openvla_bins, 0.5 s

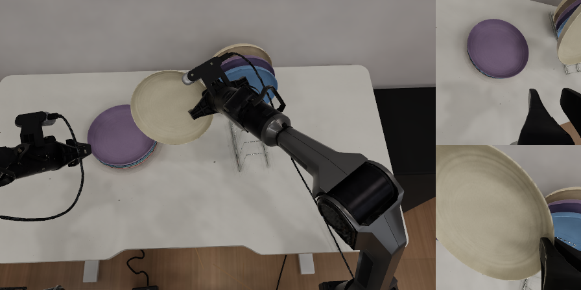R -19 -120 855, -29 -23 93, 83 -54 12, 3. L -302 11 799, 37 -12 92, 92 -8 -38, 30. Camera 994, -1 -41 -91

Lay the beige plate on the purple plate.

83 175 125 56 132 135 0 128 128 128 128 128 128 76
